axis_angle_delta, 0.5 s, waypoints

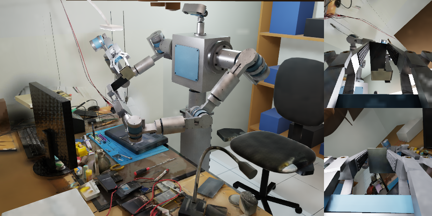R 430 -63 448, 16 93 -33, 71 -34 -62, 51. L 487 -94 346, -17 -93 32, 68 13 72, 49. Camera 1094 1239 773, -53 -78 -34, -83 56 0

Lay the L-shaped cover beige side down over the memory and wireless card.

right position: 0.0 0.0 0.0; rotation: -0.17 -0.92 0.34 1.0; gripper: 0.9
left position: -0.1 0.9 1.0; rotation: 0.11 -0.23 -0.97 0.2; gripper: 7.0
